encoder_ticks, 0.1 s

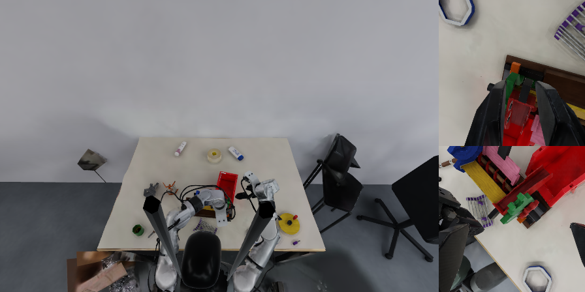R joints -123 -56 87 52 49 63 91, 348 -142 262, 17 60 -78, 68 -64 -35, 82. L joints -133 22 -119 34 -44 -37 -65, 274 -59 171, -4 -20 -98, -16 97 -20, 25. Camera -49 -47 1061, 65 3 -76, 6 -100 1
652,1407,3040,2639,2609,2766,3086,82,530,2299,697,2435,1549,1632,1307,25

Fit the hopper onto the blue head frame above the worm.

652,1407,3040,2639,2609,2766,3086,82,510,2388,711,2293,1502,1694,1409,27
